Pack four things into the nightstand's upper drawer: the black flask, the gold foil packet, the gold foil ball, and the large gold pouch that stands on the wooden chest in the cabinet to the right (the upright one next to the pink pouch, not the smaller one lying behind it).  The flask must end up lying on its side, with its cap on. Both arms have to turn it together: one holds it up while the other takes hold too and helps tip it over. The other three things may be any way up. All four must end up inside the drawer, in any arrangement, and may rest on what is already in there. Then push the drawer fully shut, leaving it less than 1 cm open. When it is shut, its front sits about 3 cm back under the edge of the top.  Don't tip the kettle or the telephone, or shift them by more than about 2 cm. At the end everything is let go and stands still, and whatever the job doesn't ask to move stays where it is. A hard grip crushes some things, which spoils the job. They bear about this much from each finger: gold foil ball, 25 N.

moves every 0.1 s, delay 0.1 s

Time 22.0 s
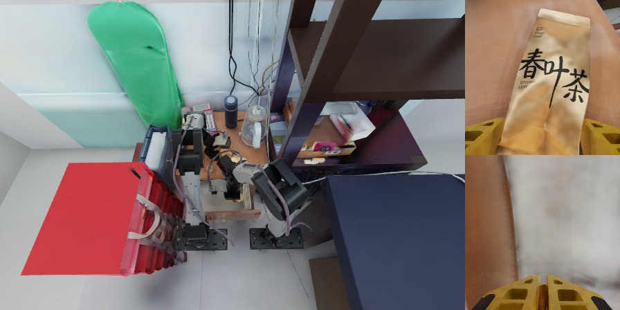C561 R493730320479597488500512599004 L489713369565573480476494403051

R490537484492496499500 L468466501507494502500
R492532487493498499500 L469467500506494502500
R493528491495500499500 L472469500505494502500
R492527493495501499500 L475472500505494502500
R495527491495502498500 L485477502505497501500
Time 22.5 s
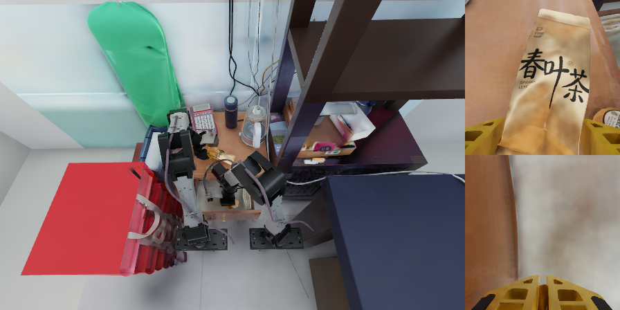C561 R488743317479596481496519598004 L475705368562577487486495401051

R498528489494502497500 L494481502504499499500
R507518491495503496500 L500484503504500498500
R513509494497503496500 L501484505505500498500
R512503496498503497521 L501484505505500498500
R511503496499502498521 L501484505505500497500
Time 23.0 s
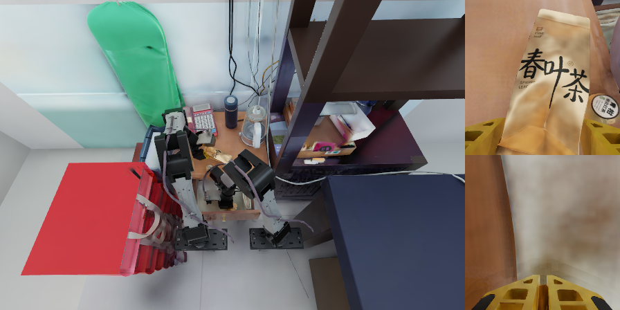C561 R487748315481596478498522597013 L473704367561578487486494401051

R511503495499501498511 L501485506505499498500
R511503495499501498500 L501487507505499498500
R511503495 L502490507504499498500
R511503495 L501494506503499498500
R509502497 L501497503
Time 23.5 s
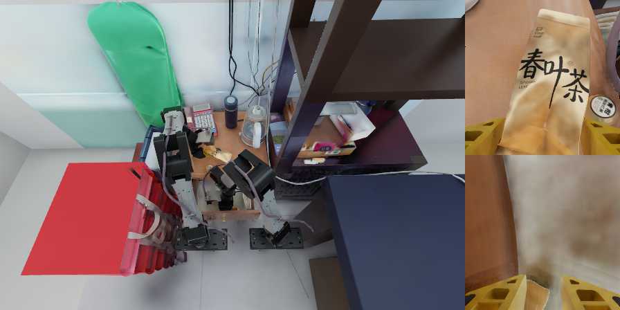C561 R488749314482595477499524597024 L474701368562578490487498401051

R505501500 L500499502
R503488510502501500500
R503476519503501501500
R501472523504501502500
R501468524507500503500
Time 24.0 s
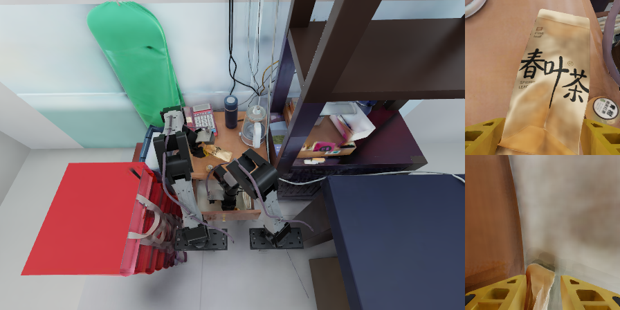C561 R491745316482595476503524597024 L474700368563577491487499401051

R506465519507499501500
R517466508507500499500
R524469501508501498500
R520482497506501497500
R520482498506501497500 L499499488501499502500
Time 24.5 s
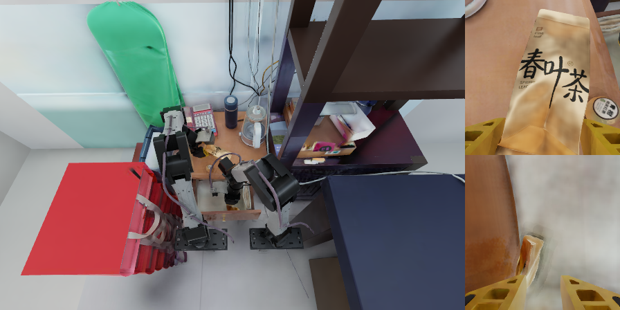C561 R497732319480597485506516598024 L474700368563577491487499401051

R520478501508502497500 L498499476501497505500
R522470503510503498500 L498498461500495506500
R519468505511503499500 L497501453497494508500
R519469503508504499508 L496506450495493509500
R520470500506505499508 L495509450495493509500
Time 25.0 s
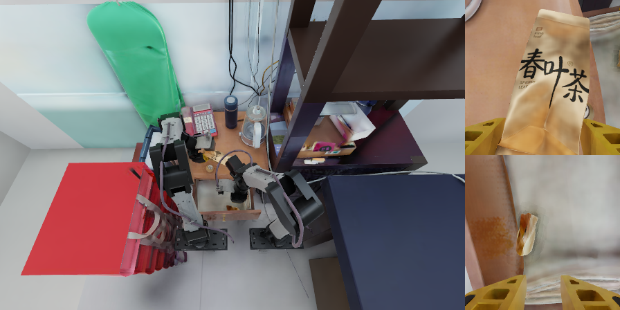C561 R504720320479598497512505599028 L473696357558581501491507401051

R523471498505506500510 L494512450494492509500
R525472496504507500507 L494514450494492509500
R527473494503507499512 L495519450494492509500
R526475493501507499509 L496522452494493508500
R517483496501504499500 L496521464493494506500
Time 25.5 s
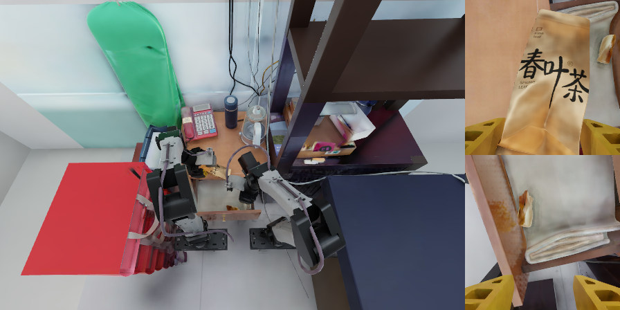C561 R514708317478598503524502597046 L472697340550586508498510401051

R513483499502503500508 L496523468493495505500
R513482500502503500508 L497524471493496505500
R513480501503503501500 L498524469493496504500
R508481504504502501500 L498521473494496504500
R506483504503501501507 L498520476493496503500
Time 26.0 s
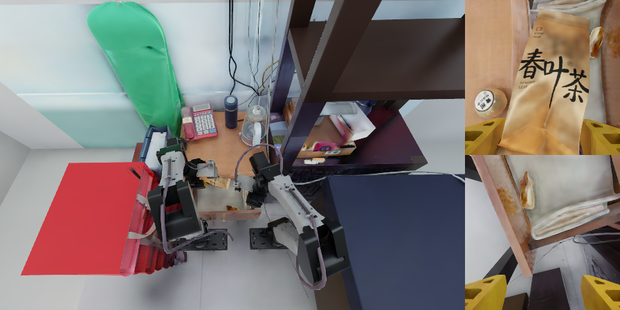C561 R521703315479598505531502595054 L472701332546588510501511401051

R505484503502500501507 L499519478493497503500
R504485503 L499519480493497502500
R503486503502500502500 L499518480493497502500
R502486503 L499518481493497502500
R502486503502500502500 L499518481493497502500
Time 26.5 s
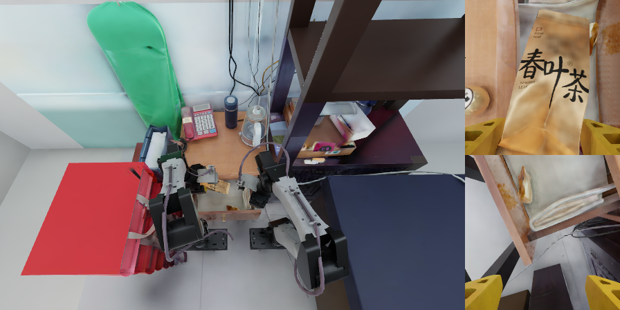C561 R524700314479598506534502594060 L472703328544589511502512401051

R500487503 L499517482493497502500
R499489504 L499515484493497502500
R498491504 L499513487493498501500
R497491504 L499513488493498501500
R497492503 L499513488493498501500
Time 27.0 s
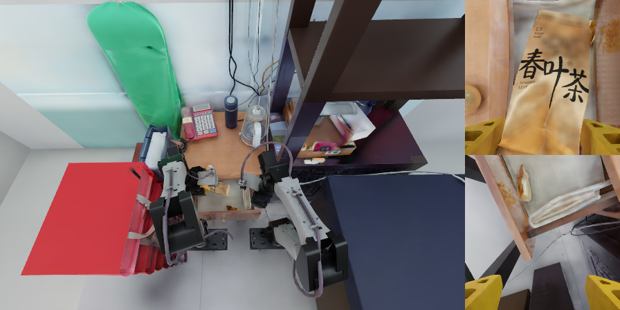C561 R525699314479598506535501594060 L472704327543589512502512401051

R497492503 L500513488493498501500
R497494503 L500511490494498501500
R498496502 L500508493496499501500
L500505496
L500503498
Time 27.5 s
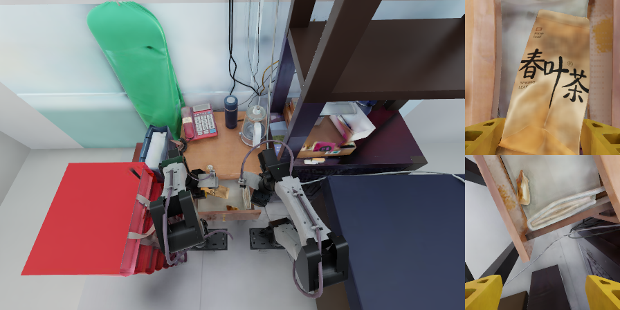C561 R524697315478597508534500594060 L471707324542591508504507400051

hold
hold
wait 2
L502514496497496498500
L502528492495491496500
L503524490494492496500
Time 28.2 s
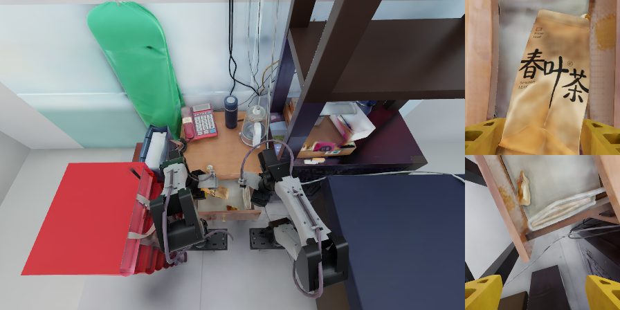C561 R524697315477597508533500594060 L471712323542591507507505400051

L503523492495490496500
L502526498497489496500
L503530495496489496500
L504529493496491496500
L505525496498494496500
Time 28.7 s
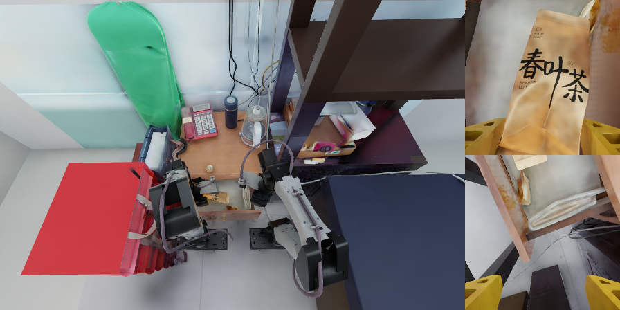C561 R524697315477597507533501594060 L471725321542591508518501402051

L505525497498496496500
L506525497498498496500
L506525497498499496500
L508523498499500497500
L509521498499501497500
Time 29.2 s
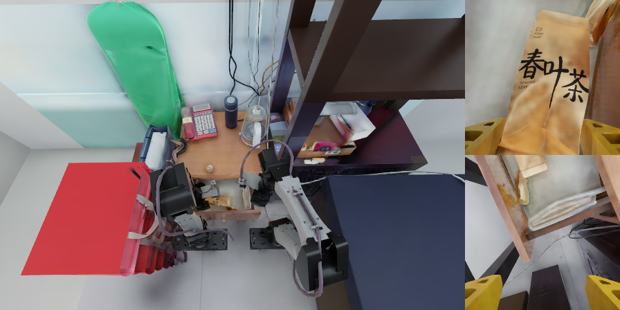C561 R524697315477597507533501594060 L471738321542590508521499402051

L510520499499502497500
L511520499499503497500
L510519502500503497500
L509518504500502497500
L503509508501501498500
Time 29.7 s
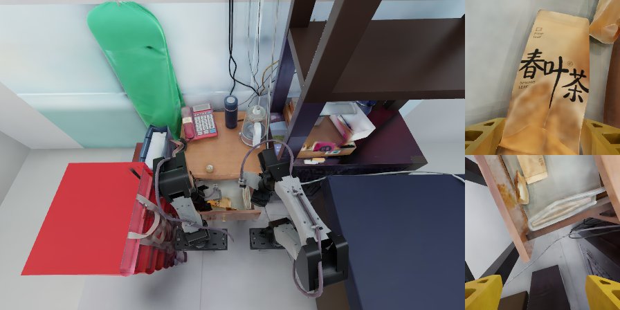C561 R524697315477597507533501594060 L474747321544589508518499402051

L494502511502499502500
L491499512503499503514
L492499512503500503509
L493498513503500503500
L494498513503500502500
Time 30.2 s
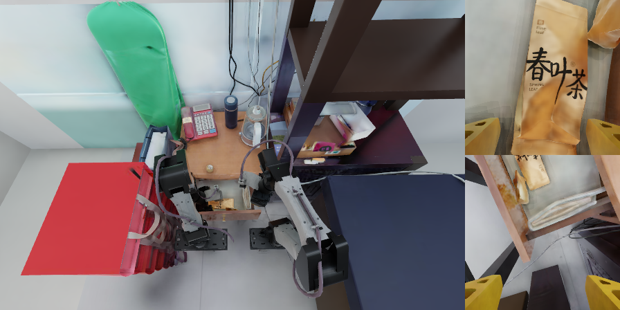C561 R524697315477597507533501594060 L474748320544589507518498402060

L495497513504500502500
L495497513504500501500
L496497510503500501500
L495485516504500501500
L494474520505500501500
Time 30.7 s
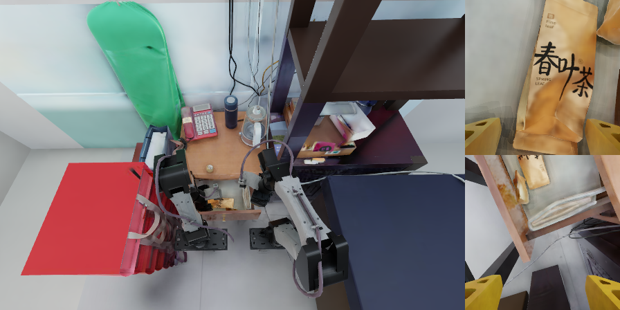C561 R524697315477597507533501594060 L473747323543590508518500402060

L494466519505502502500
L496465512504503503500
L500463504502505503500
L502460503502507503500
L502459503502506505500
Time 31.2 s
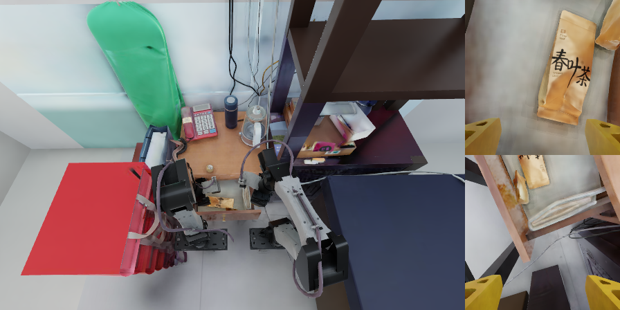C561 R524697315477597507533501594060 L472730326541591508517501401060

L502460502501505507500
L501460502501504509500
L501460502500502511500
L500463505499501513500
L499466509498500514500
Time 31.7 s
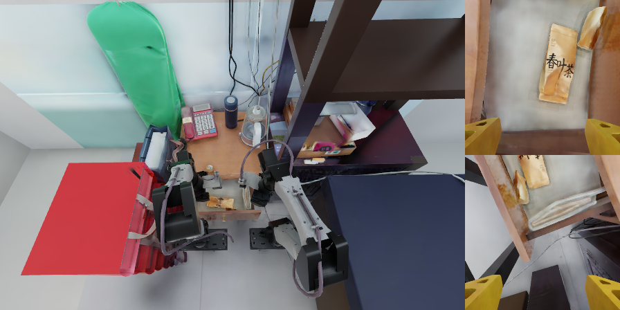C561 R524697315477597507533501594060 L473714326532595505511502401060

L497476519497499513500
L497483526497498512500
L498491533497498511500
L500496533496498510500
L500499523497498508500
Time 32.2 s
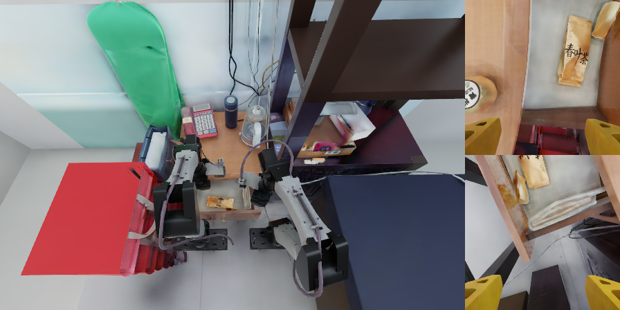C561 R524697315477597507533501594060 L473706338518598504510502401060

L500500519497498507495
L501500518497499506495
L502500520498500505500
L502500516498500505500
L502500512498500504500
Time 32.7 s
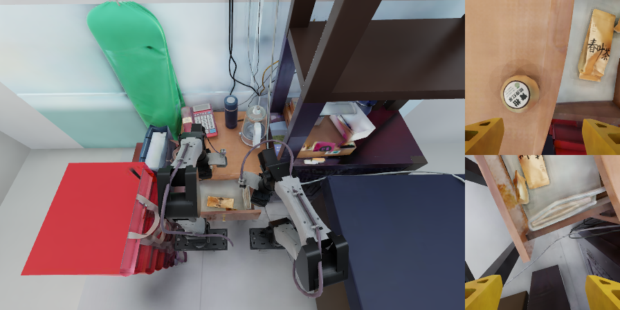C561 R524697315477597507533501594060 L472705346512599503512502401056

L502501510498500504500
L502502508497500503500
L502502507497500503500
L502502508498500503500
L503501508498501503500
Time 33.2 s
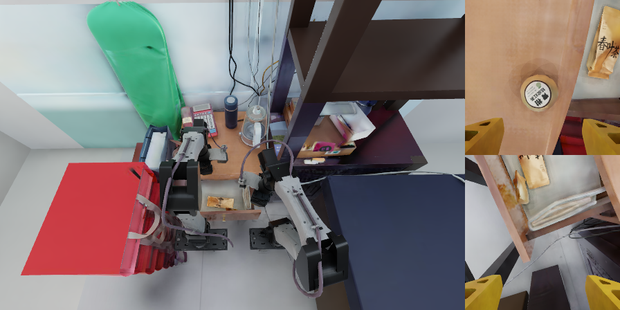C561 R524697315477597507533501594060 L472704351509600503512502401056

L503502506498501503500
L502503503498501502500
L502503500
L502503500
L502503500
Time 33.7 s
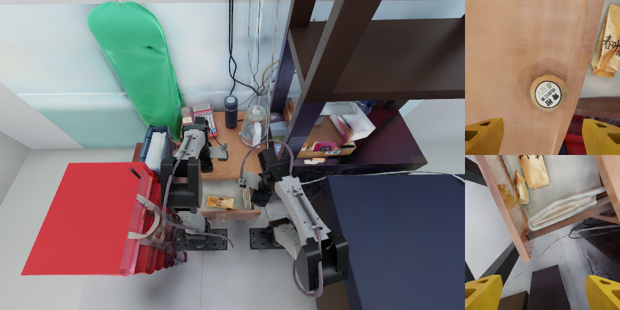C561 R524697315477597507533501594060 L472704352507600503512502401056

L502503500
L502502499
L502501499
hold
hold
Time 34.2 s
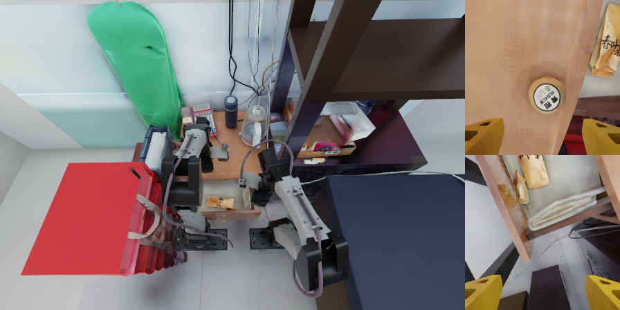C561 R524697315478597507533501594060 L473704352506600501511501401056

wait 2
L501515496498500500500
L502529492496500500500
L502532489495500500500
L502533484494499500500
L501529487497499500500
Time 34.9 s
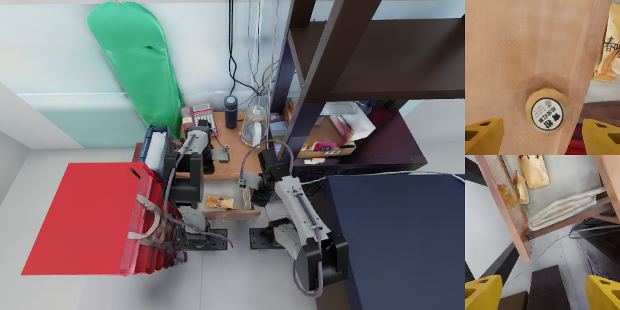C561 R524697315478597507533501594060 L474711352506600499511498401056

L501525488
L500522487497500500500
L499513492499500500500
L497507497501500500500
L497505497
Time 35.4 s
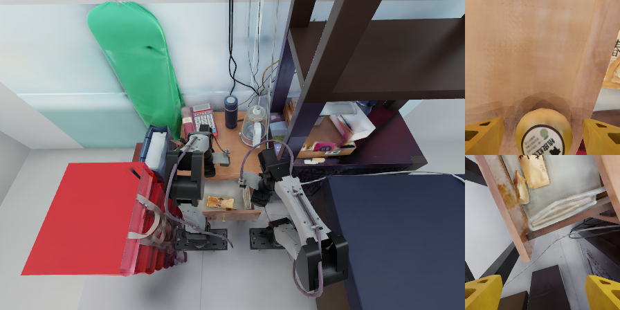C561 R524697315478597507533501594060 L474716352506600501512500401056

L497505495
L497505494499500500495
L497505494499500500495
L497505494499500500495
L497505494499500500495
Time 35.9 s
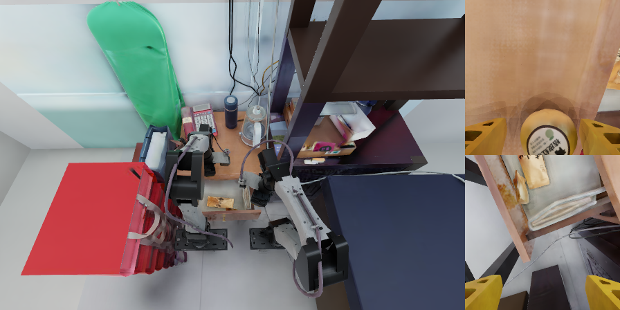C561 R524697315478597507533501594060 L474716352506600501512500401051

L498505493499500500495
L499503495499500500495
L499501498500501500495
L499499500500501500495
L499499500500501500495
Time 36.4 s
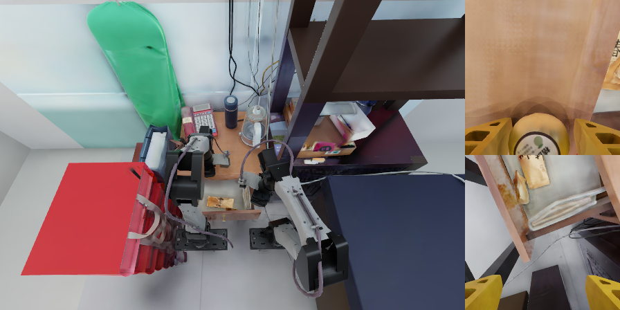C561 R524697315478597507533501594060 L474718351506600500512499401042

L499499500500500500495
L499499500500500500495
L499499500500500500495
L499499500500500500495
L499499500500500500495
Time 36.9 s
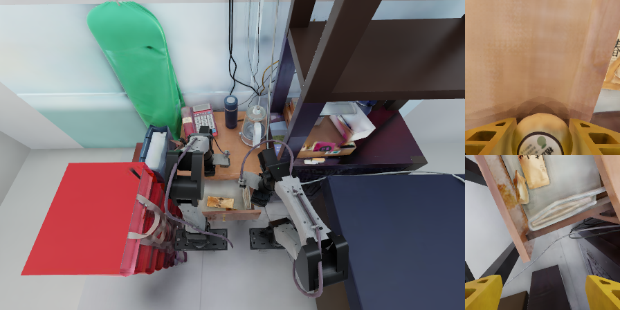C561 R524697315478597507533501594060 L474718351506600500511499401036

L500499500500500500495
L500499500500500500508
hold
L499489499
L498478496
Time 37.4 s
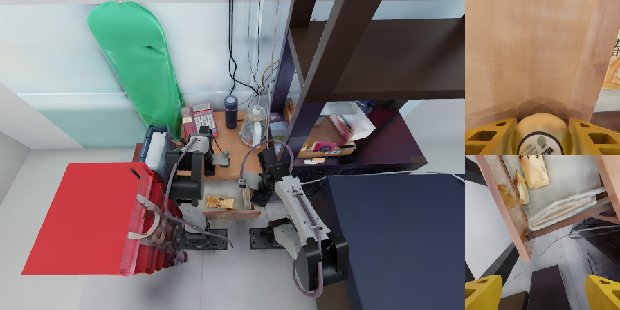C561 R524697315478597507533501594060 L474718350506600499511498401036

L495474489501501501500
L493472488504502502500
L490483480503503503500
L488496469499503504500
L487505463497504504500
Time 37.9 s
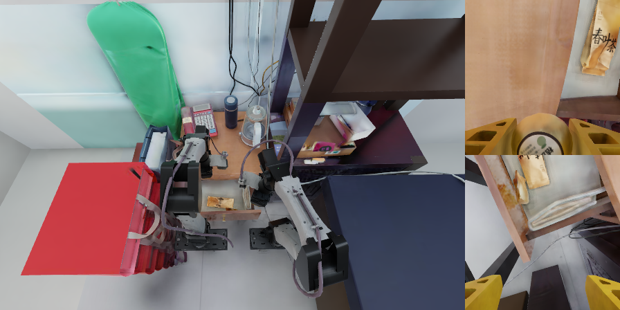C561 R524697315478597507533501594060 L470710342504600500511500401036

L488506464497504504500
L492502476498503503500
L493501481499503503500
L493502481499503503500
L493503479498503503500
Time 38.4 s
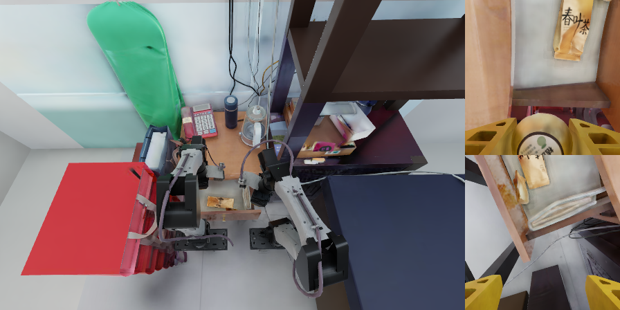C561 R524697315478597507533501594060 L467712331500600497508497400036

L494502483499503503500
L495502486499502502500
L496502488
L496502489499501502500
L497502489
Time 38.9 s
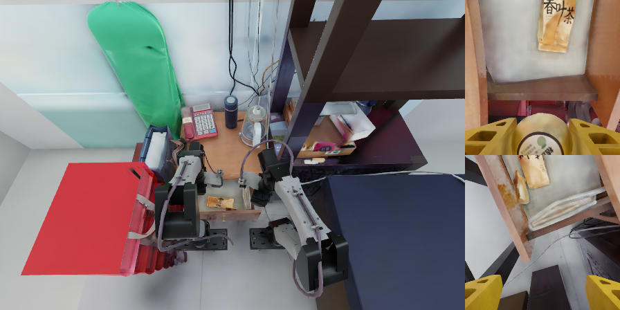C561 R524697315478597507533501594060 L465712326498600496506496400036

L497502490499502502500
L497501491
L498501493
L499501495
L499501496
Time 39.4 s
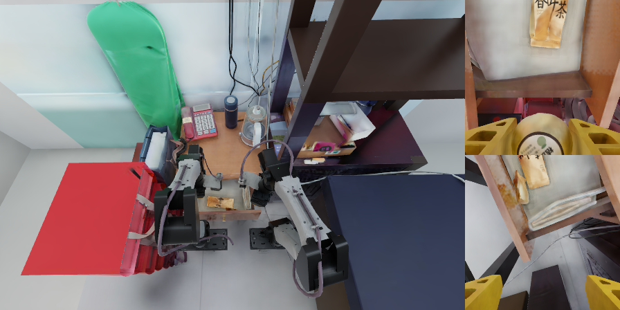C561 R524697315478597507533501594060 L464713324496600496505496400036

L500501497
L500501497
L500501498
hold
hold
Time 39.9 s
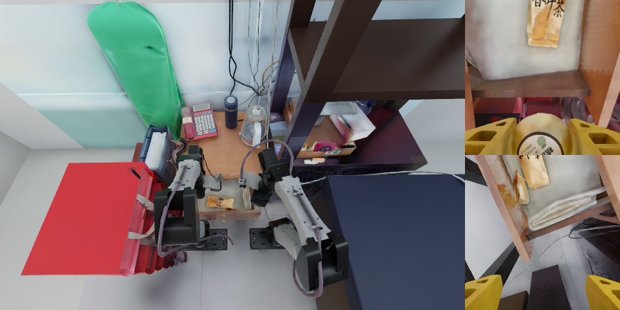C561 R524697315478597507533501594060 L463713323496600496505496400036

hold
L500514494497502501500
L500528488495504502500
L500527489494503502500
L500529490495504502500
L502532495497505502500
L502537492496505502500
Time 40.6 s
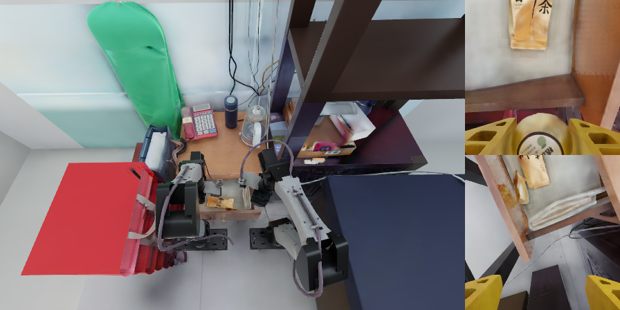C561 R524697315478597507533501594060 L463723319494599492502492400036

L501537489495504502500
L500535491495502502500
L500533492495501502500
L501532493496500502500
L501530493497499502500
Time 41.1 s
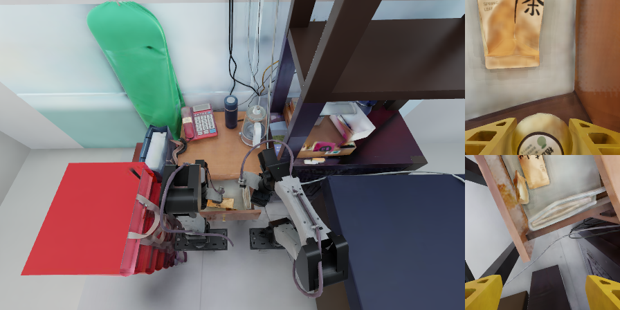C561 R524697315478597507533501594060 L463738316491599487499487401036

L501528494497499502500
L501526494497499501500
L501525495
L501524495
L500514502500498500500
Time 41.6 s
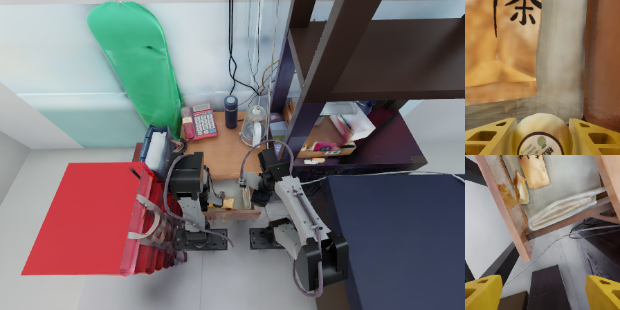C561 R524697315478597507533501594060 L463749315491599486499486401036

L499504509502497500500
L499500510503497500514
L499500511503497500512
L499500511503497500506
L499500509502497500500
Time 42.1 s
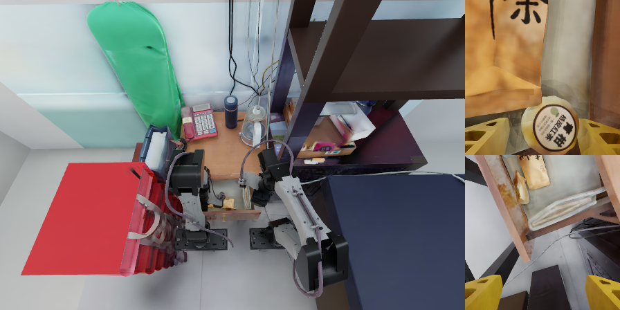C561 R524697315478597507533501594060 L463750316491599486499486401048

L500500509502498500500
L500500510503498500500
L501491518504498500500
L503482524505498500500
L505474524506499500500
